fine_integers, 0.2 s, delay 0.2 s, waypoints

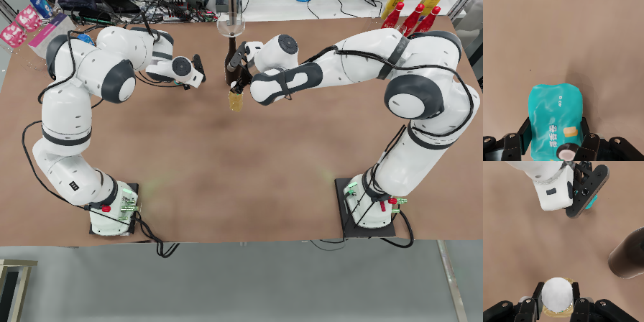R 401 6 215, 23 45 -86, 90 -43 1, 36. L 595 267 45, 54 18 -83, -78 -26 -56, 57. Camera -304 -4 1158, 37 -1 -93, -3 -100 -1
40051,550,21535,-23592,-14953,-6532,3607,59512,26709,4539,-21225,15264,-4723,5675

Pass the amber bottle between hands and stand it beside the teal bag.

39387,1221,21441,-23559,-15082,-6285,5,59280,26434,4232,-21321,15245,-4723,5643
